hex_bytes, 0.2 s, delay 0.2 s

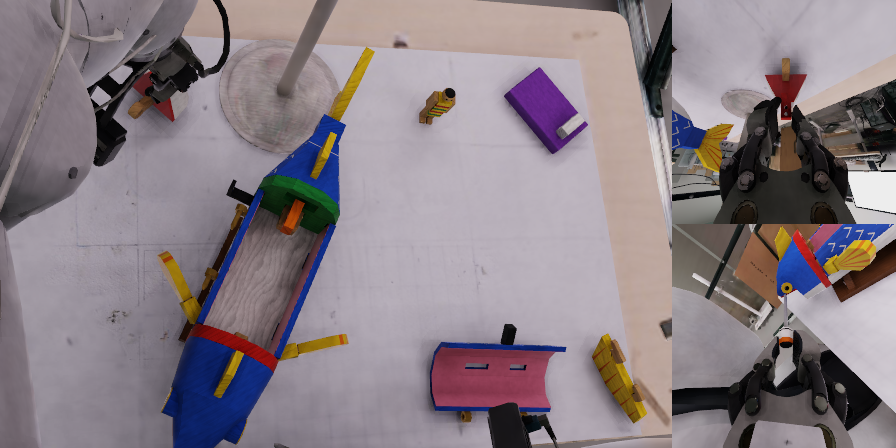R 246 733 -33, -96 16 22, 27 69 67, 18. L 25 767 388, 17 97 20, -78 1 63, 14. Camera 852, 26 92 28, 96 -27 0

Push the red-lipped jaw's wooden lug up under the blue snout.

800800800800800800FFF83D7E677F9047D968BFFF
